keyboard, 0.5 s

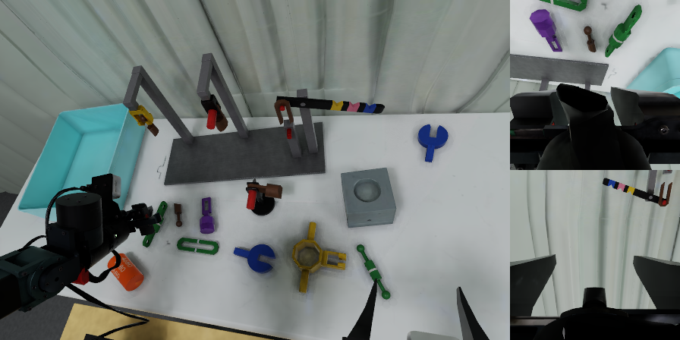R 75 441 69, 17 5 98, -98 0 17, 85. L -396 563 274, 1 73 68, -100 5 -4, 42. Camera 705, -22 84 50, 97 26 0

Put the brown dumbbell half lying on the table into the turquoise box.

L> d9 f42 w34 k16 q5 x1
